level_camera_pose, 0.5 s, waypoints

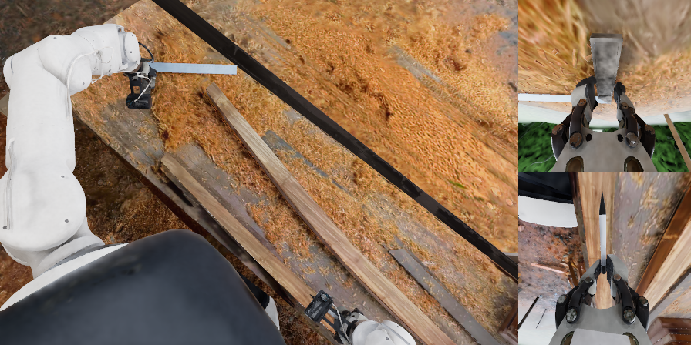R 208 1005 -128, -17 98 12, 65 2 76, 9. L -368 1056 592, 1 99 16, -100 1 1, 30. Camera 1071, 0 97 26, 100 0 0
R552751218483598512565502576009 L408764398501599516400501501030

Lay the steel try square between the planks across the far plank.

R551755216483598513565502576000 L408764398501599516400500501000
